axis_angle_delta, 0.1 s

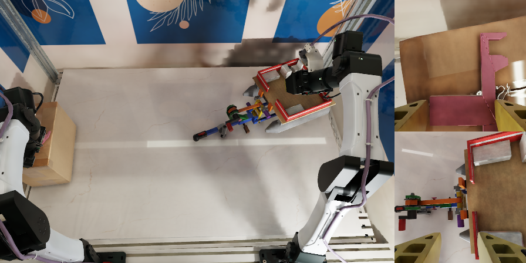R 467 -310 257, 45 40 -80, 29 -91 -29, 31. L 302 483 179, 5 49 -87, 100 -7 2, 55. Camera -37 -10 905, 48 -1 -88, -2 -100 0

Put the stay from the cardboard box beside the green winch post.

right rotation: 0.71 0.61 0.36 0.1; gripper: 3.1
left position: 0.0 0.0 2.3; rotation: -0.06 0.92 0.40 0.6; gripper: 1.5
